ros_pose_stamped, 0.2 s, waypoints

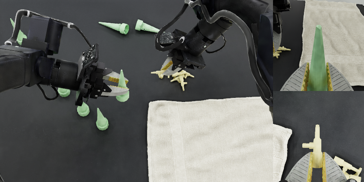R 395 -80 73, -17 57 -80, 98 16 -9, 8. L 306 30 157, -6 -93 -36, -100 3 8, 17. Camera -15 1 716, 48 0 -88, -4 -100 -2
right_pose: {position: {x: 0.3948, y: -0.0798, z: 0.0727}, orientation: {x: -0.624, y: -0.716, z: -0.169, w: 0.264}}
right_gripper: {position: 0.0084}
left_pose: {position: {x: 0.3057, y: 0.0301, z: 0.1574}, orientation: {x: 0.592, y: -0.575, z: 0.368, w: 0.428}}
left_gripper: {position: 0.0169}

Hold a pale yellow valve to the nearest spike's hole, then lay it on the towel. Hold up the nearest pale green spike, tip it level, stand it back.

right_pose: {position: {x: 0.3772, y: -0.0566, z: 0.1164}, orientation: {x: -0.563, y: -0.737, z: -0.228, w: 0.297}}
right_gripper: {position: 0.0000}
left_pose: {position: {x: 0.3229, y: 0.0317, z: 0.1651}, orientation: {x: 0.551, y: -0.597, z: 0.394, w: 0.430}}
left_gripper: {position: 0.0000}
